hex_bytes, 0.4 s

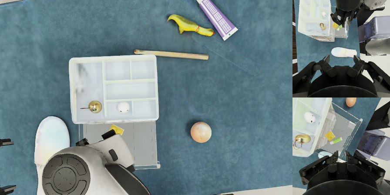R -111 772 -91, 0 100 -6, 49 -5 -87, 25. L -290 688 -82, 26 96 3, 9 0 -100, 85. Camera 998, 0 100 9, 100 0 0

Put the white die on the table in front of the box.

7F973E7E4729694A8CB41800800800800800800003
